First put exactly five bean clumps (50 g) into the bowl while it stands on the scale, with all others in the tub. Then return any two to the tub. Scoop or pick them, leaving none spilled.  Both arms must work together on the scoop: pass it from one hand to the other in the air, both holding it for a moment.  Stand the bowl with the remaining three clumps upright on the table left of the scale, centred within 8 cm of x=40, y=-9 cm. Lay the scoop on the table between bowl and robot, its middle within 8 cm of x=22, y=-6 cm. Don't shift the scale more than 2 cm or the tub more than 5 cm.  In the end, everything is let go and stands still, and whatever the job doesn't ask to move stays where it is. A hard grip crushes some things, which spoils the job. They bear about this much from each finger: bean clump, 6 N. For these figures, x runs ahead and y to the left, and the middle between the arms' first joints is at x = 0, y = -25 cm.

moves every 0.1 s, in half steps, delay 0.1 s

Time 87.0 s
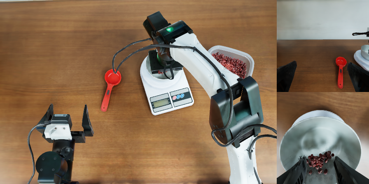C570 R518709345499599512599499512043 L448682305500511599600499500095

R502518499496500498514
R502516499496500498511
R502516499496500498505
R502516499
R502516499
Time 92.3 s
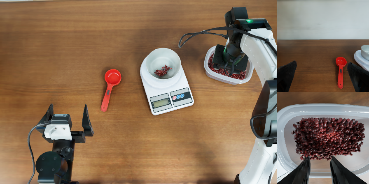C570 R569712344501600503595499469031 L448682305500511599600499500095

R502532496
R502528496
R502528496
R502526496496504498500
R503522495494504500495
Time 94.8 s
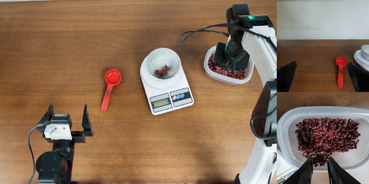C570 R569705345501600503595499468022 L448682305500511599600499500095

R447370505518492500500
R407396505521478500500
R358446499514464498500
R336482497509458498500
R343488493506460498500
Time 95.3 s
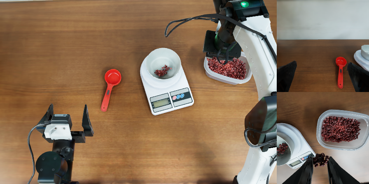C570 R549688345499600509599502486022 L448682305500511599600499500095

R357490492505464496500
R383494494505470496500
R395494497507474496500
R428520495503482495500
R453548490499486493500
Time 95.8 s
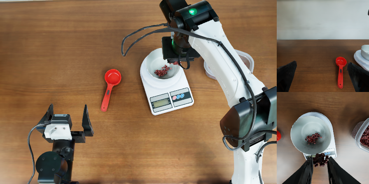C570 R525688343496599511600503508022 L448682305500511599600499500095

R481530493502494493500
R495506494506496495500
R499508498503498495500
R499520498499498493500
R499514498499498493500
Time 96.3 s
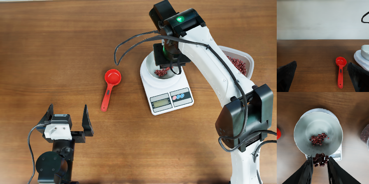C570 R521694342497599510599502511022 L448682305500511599600499500095

R500512500501498492500
R499510498501498492500
R499510498499498493500
R499510498500498494500
R497510500500498494500
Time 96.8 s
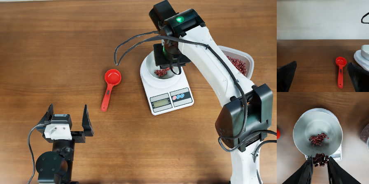C570 R521695342497599510599502511022 L448682305500511599600499500095

R499508498500498494500
R497506500500498494500
R497506500500498494500
R497506500500498494500
R497506500500498494500
R497506500500498494500
R497504500
hold
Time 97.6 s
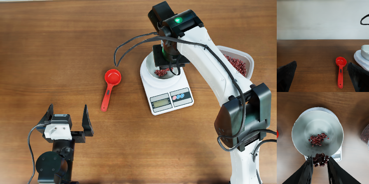C570 R520696341499600509599500512022 L448682305500511599600499500095

hold
R501496502
R500496503
R500496503
R498496501
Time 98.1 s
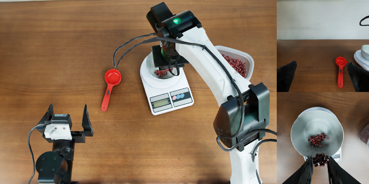C570 R521696342500600510599499512022 L448682305500511599600499500095

R498496501
R498490523505502503500
R499484543509504505500
R496502558507504505500
R496524564501504502500
R498544559500504500500
R501550554
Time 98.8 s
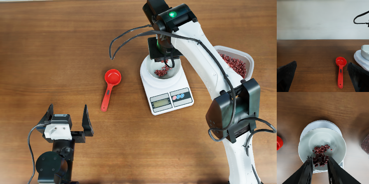C570 R517698350498599514599500512022 L448682305500511599600499500095

R502556524497502500500
R502562506496500498500
R506548495
R508534491496500498500
R509520498
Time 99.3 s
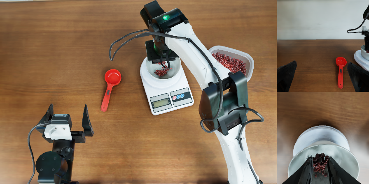C570 R516710353500599511599499513022 L448682305500511599600499500095

R509516498497500500500
R509506498497502500514
R508502501498502501511
R508502501498502501505
R507502499
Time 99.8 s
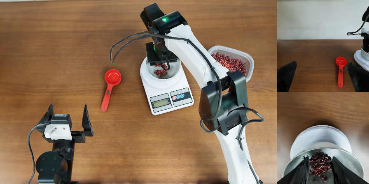C570 R516711353500599511599499513034 L448682305500511599600499500095

R508502501
R508502501
R508502501
R507502499
R508502501
R506502500
R504502499
R504502499
R504502499
R504502499
R504502499
R503502497
R503502497
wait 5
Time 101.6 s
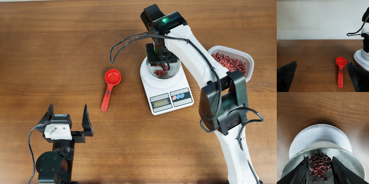C570 R517712353500600510599498513034 L448682305500511599600499500095

R501496502
R500496503
R495446509511500507500
R492396515521500509500
R492364506523500512500
R493338501526500512500
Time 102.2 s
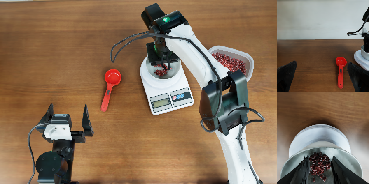C570 R517710353500599511599499512034 L448682305500511599600499500095

R510334497526502512500
R526348497523504512500
R559400495516512507500
R585442499510522502500
R621474501506530500500
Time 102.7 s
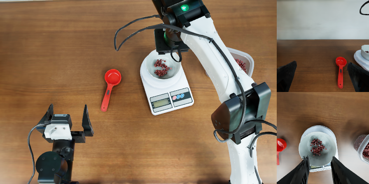C570 R525686352496598520600502507034 L448682305500511599600499500095

R641490509507536499500
R654490512509538498500
R657484512510540497500
R644480513512536495500
R632480512512532495500
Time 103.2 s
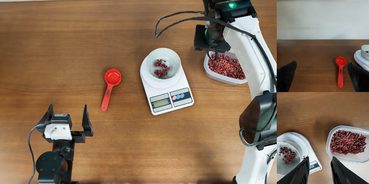C570 R557690355502598521598502480034 L448682305500511599600499500095

R610512510505526493500
R593544508498524494500
R562552503496516495500
R539554503496510495500
R510548499496502495500
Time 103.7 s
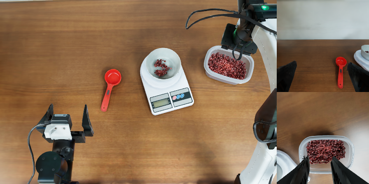C570 R574695356506597522594502466034 L448682305500511599600499500095

R492540499496498495500
R492524499496498495500
R496514501
R496512501
R496512501
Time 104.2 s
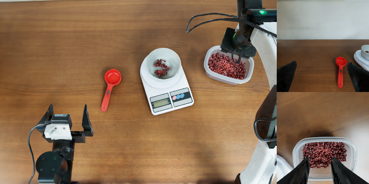C570 R575700356506597522594501465034 L448682305500511599600499500095

R496512501
R496512501
R496512501
R496512501
R496510501
R496506501
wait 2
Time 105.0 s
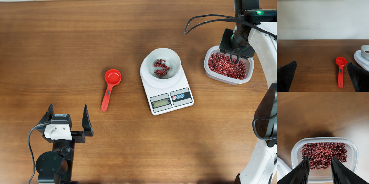C570 R574701356508598520594499466034 L448682305500511599600499500095

hold
hold
R498508501
R498518501500498500500
R499542498
R500560497497496500500
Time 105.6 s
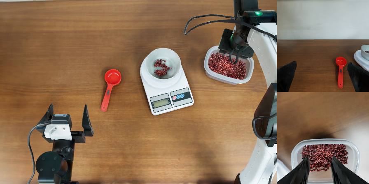C570 R574704357509597522594500466034 L448682305500511599600499500095

R499564493496496501500
R498556491496494501500
R499538493
R499528496
R499524496
